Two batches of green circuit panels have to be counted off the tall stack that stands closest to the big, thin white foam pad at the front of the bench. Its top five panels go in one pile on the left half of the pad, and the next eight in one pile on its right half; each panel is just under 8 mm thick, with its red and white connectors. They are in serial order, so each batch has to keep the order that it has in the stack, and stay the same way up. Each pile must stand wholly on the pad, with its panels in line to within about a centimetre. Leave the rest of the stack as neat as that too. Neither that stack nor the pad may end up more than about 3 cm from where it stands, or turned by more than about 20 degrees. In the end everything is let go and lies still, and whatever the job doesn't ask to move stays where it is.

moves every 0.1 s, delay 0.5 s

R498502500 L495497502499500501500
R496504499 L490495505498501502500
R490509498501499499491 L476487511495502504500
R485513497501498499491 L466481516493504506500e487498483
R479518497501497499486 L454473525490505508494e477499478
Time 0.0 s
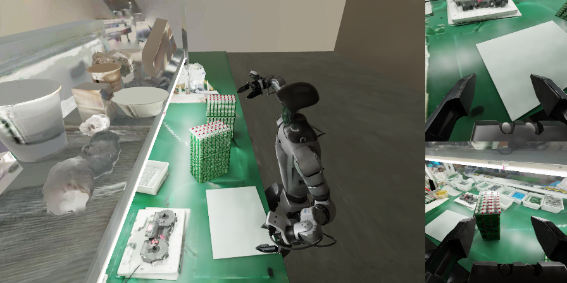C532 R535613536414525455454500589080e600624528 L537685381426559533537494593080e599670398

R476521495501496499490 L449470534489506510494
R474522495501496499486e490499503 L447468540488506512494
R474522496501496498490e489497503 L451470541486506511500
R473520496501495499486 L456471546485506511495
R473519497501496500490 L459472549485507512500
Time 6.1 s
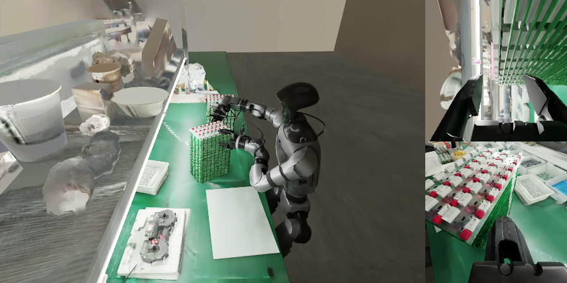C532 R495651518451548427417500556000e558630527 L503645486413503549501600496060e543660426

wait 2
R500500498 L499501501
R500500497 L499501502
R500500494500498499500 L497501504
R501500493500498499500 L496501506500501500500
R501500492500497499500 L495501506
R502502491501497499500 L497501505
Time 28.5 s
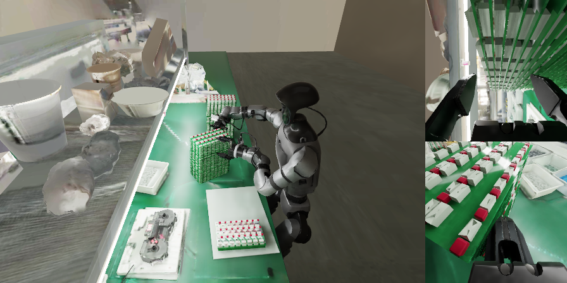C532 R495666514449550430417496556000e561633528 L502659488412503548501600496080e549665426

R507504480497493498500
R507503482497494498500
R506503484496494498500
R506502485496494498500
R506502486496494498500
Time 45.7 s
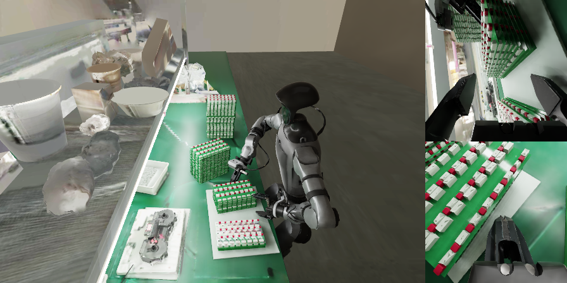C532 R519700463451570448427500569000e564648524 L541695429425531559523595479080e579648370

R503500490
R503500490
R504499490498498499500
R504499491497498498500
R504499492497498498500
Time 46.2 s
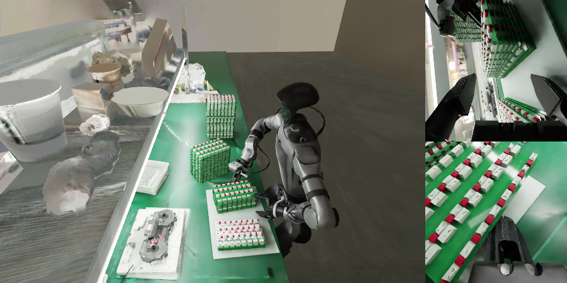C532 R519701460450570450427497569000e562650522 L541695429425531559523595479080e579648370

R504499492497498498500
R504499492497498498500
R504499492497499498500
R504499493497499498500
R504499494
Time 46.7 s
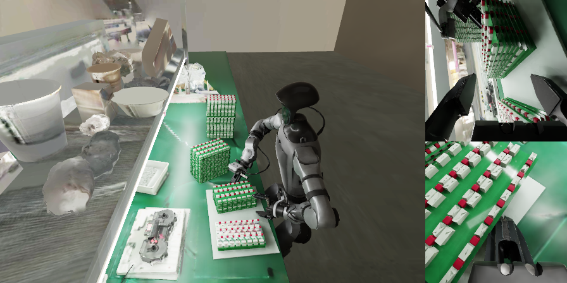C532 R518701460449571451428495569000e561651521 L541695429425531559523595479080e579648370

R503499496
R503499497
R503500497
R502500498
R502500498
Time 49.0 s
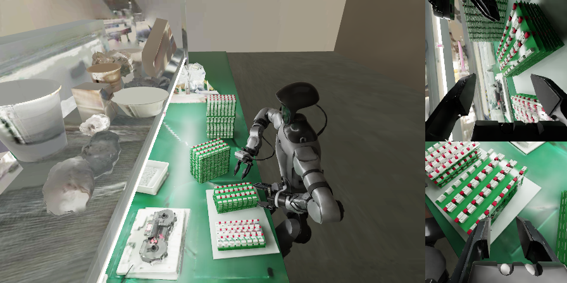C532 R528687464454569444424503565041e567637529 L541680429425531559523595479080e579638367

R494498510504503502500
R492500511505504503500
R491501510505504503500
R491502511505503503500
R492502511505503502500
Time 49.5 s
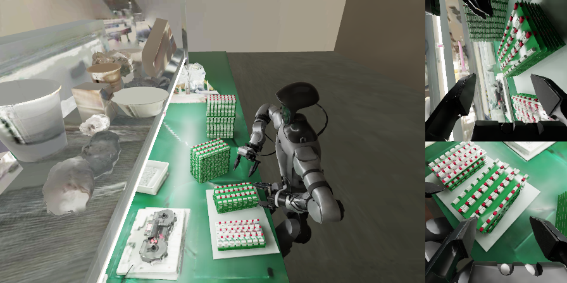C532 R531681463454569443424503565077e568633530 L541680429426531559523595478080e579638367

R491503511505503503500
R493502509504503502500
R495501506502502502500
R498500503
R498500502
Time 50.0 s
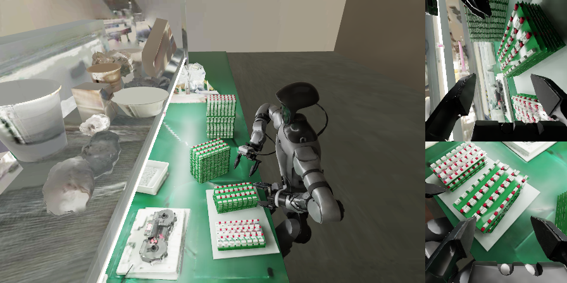C532 R531680463454569444424503566079e568632530 L541680429426531559523595479080e579638367

R498500501
hold
hold
hold
hold
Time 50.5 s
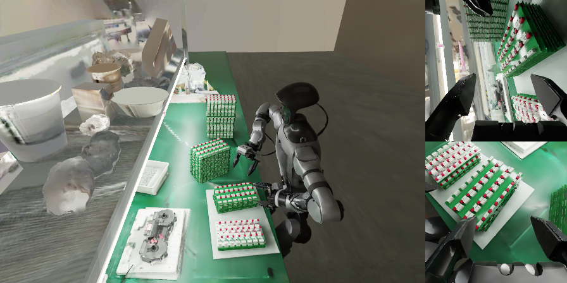C532 R529681466452570447426500567079e568631530 L541680429426531559523595479080e579638367

hold
hold
hold
hold
hold
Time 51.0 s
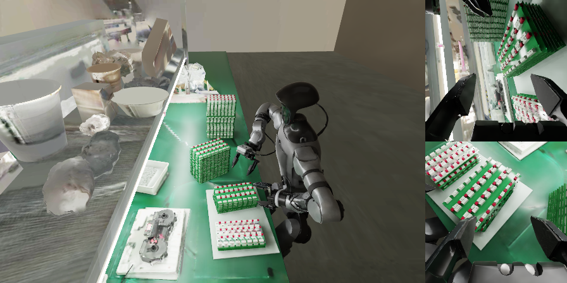C532 R529681466451570448426499568079e568631530 L541680429426531559523595479080e579638367

hold
hold
hold
hold
hold
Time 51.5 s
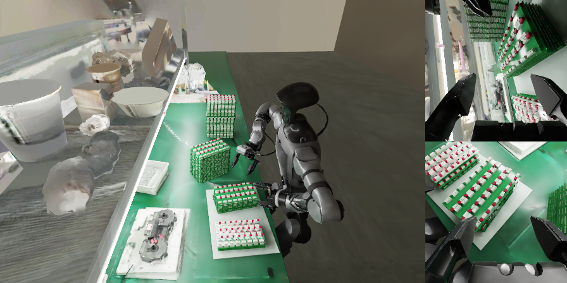C532 R529681466451570448426499568079e568631530 L541680429426531559523595479080e579638367

done
